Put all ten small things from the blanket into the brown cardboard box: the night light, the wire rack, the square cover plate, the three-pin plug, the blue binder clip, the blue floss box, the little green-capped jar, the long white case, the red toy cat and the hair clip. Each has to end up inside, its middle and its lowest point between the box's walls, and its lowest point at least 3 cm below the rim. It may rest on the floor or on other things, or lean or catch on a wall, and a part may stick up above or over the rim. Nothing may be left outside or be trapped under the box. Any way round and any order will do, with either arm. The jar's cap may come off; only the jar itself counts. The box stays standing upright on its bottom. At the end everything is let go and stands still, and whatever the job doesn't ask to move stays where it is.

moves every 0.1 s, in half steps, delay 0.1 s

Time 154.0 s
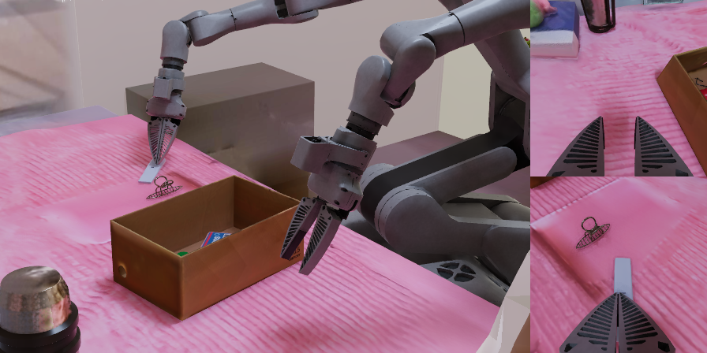C522 R433702760486587452401492513000e529616807 L517672568458587476451500587053e618556621

R500498500500502500505
R500498500500500500505e499498496
R500498500500500500505e498498493
R498500499500500500505
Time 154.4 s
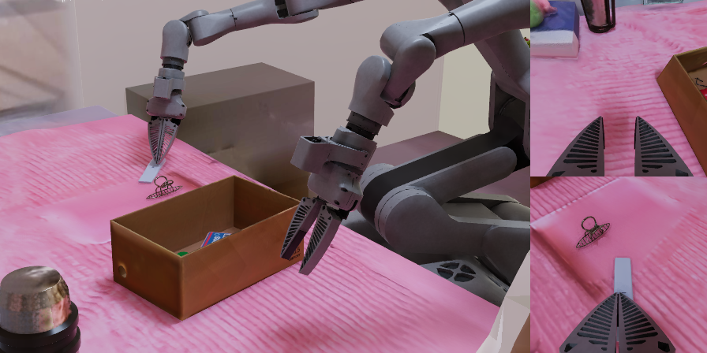C522 R433702760486587453401492513000e529616808 L517672568458587476451500587053e618556621

R498500499498502499505
R499498498500500500505
R498498499500500500505
R498498499500500500505
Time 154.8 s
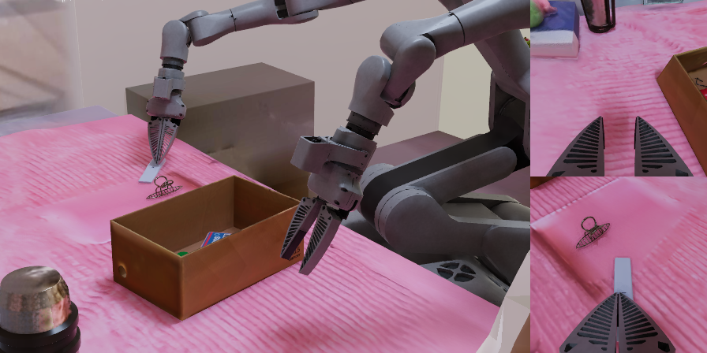C522 R433702760487587452401492514000e529616807 L517672568458587476451500587053e618556621

R499498498500500500505e500496508
R499498498499500502505e500498513
R499500498501498502505e501500511
R501500496500500500505
